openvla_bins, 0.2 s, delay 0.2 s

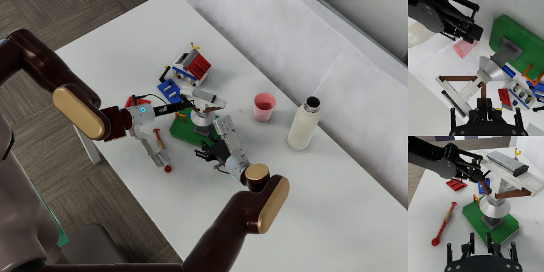R 13 17 1272, -49 -40 78, 84 -47 28, 22. L -51 -88 1263, 71 -23 67, -66 12 74, 10. Camera 1218, 0 -49 -87

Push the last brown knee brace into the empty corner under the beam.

128 128 128 128 128 128 89 128 127 128 128 128 128 0
